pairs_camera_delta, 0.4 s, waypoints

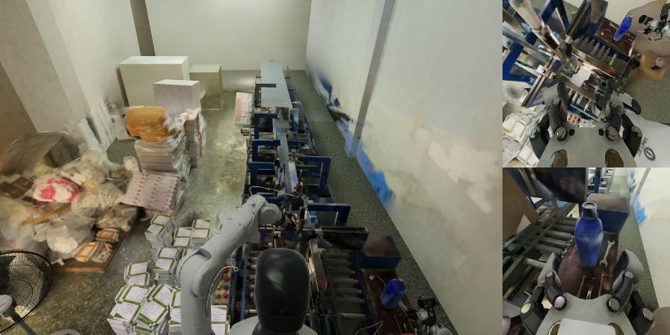R 752 633 1263, -21 -40 89, 98 -10 19, 103. L 186 252 1150, 63 39 67, 47 49 -73, 65. Camera 1634, 0 -83 -55

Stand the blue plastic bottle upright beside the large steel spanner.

done
